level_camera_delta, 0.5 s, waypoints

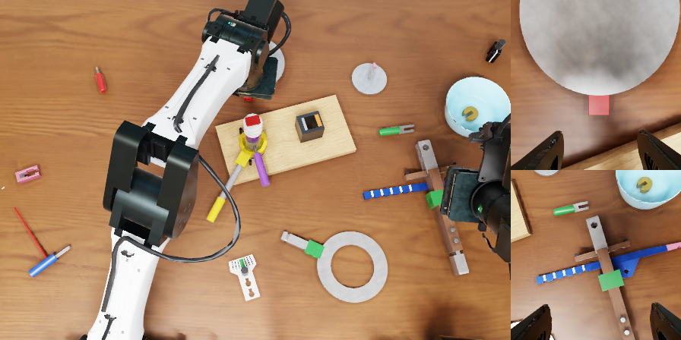R 307 698 229, 5 82 57, 100 0 -8, 58. L -14 833 460, 4 96 27, 99 0 -13, 45. Camera 898, 0 94 33, 100 0 0

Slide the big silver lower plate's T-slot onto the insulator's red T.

R500500500500500500501 L498544507498499500501
